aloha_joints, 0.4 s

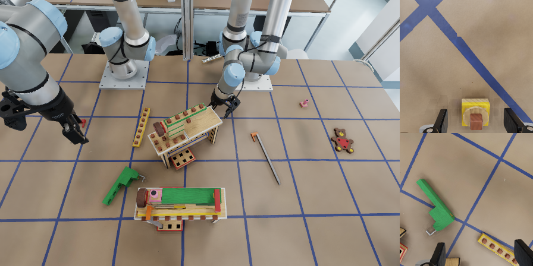R joints 82 -82 89 -98 -90 51, 570 -318 289, 0 0 -100, -86 -51 0, 79. L joints -101 -93 -142 -41 77 -61, 275 124 20, -16 -20 -97, 78 -62 0, 66. Camera 869 24 809, -50 5 -87, 2 100 4
[-1.757, -1.621, -2.480, -0.721, 1.342, -1.064, 0.75, 1.424, -1.429, 1.549, -1.709, -1.564, 0.898, 0.90]

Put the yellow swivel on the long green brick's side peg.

[-1.761, -1.626, -2.481, -0.716, 1.343, -1.060, 0.28, 1.424, -1.429, 1.549, -1.709, -1.564, 0.898, 0.90]
